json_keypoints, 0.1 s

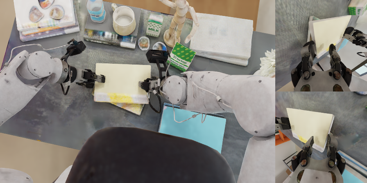R 366 11 70, 16 51 -85, 26 -85 -46, 45. L 344 187 77, 11 -64 -76, 13 -75 65, 46. Camera 185 7 1025, 15 3 -99, 19 -98 0
{"right": {"points": [345.9, -50.0, 171.6, 357.1, 38.4, 85.1, 374.0, -16.6, 55.3]}, "left": {"points": [331.4, 264.7, 167.8, 348.8, 163.0, 98.3, 340.1, 211.8, 55.5]}}

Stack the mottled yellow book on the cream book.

{"right": {"points": [327.2, -68.1, 202.1, 339.8, 21.2, 117.2, 355.5, -30.4, 87.5]}, "left": {"points": [318.6, 236.6, 196.6, 333.0, 133.9, 128.7, 326.7, 179.1, 87.1]}}
